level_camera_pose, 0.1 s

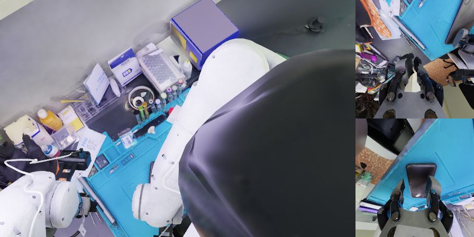R -39 875 20, 0 100 0, -100 0 7, 57. L -231 762 13, 0 100 0, 100 0 -6, 0. Camera 906, 0 95 30, 100 0 0
R490719255500600500400500507057 L442690253500600500600500494000

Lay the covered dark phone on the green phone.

R490718258500600500400500507096
